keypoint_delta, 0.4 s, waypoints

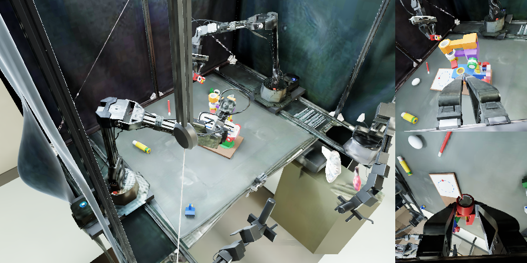R -19 844 1257, -16 86 -48, 64 47 61, 30. L 79 748 828, 14 35 93, 94 26 -24, 0. Camera 1017, 0 71 71, 100 0 0

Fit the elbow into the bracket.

R523442448474435460426422417 L500500500500500500500500500
